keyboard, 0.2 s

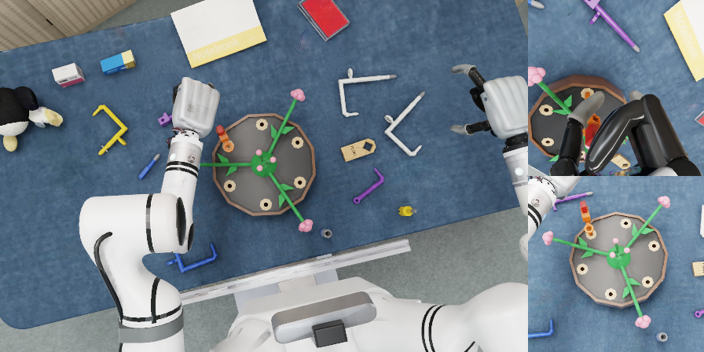R 384 758 226, -65 73 22, -16 -42 89, 100, tips -28 71 139, -35 165 137, -30 83 79, -44 83 63, -60 81 54. L -140 825 230, 9 98 15, 28 -17 94, 30, tips 18 96 122, 42 124 140, 32 81 77, 43 81 61, 56 86 48. Camera 1008, 0 99 10, 100 0 0

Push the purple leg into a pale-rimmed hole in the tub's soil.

L> a9 f15 w10 k2 q6 l5 z6
